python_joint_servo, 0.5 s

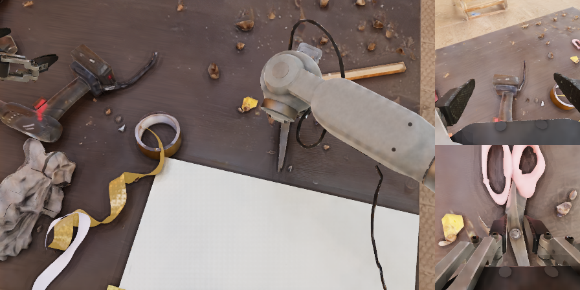R joints 17 79 -69 65 147 -11 67, 635 0 18, 33 -9 -94, -24 -97 0, 25. L joints 97 -11 -69 -98 -67 34 26, 541 464 262, 76 -29 -58, -36 -93 0, 100. Camera 100 58 922, 43 8 -90, 19 -98 0
right.servo_j([0.291, 1.383, -1.209, 1.132, 2.572, -0.197, 1.177])
right.gripper.move(0.025)
left.servo_j([1.690, -0.199, -1.200, -1.707, -1.177, 0.601, 0.460])
left.gripper.move(0.100)

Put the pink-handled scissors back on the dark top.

right.servo_j([0.265, 1.383, -1.183, 1.127, 2.537, -0.203, 1.185])
right.gripper.move(0.044)
